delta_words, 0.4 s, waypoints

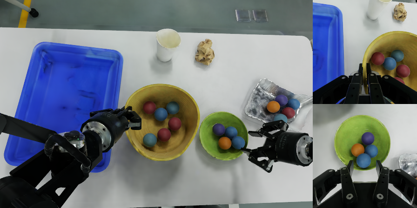R 317 626 92, -32 92 23, 49 -4 87, 52. L -32 571 162, 31 78 54, 95 -26 -17, 9. Camera 714, 8 95 30, 100 -8 0

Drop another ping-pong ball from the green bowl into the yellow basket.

R left 15 down 37 away 7 tipaway 0 close 6 L right 0 tipaway 0 close 9
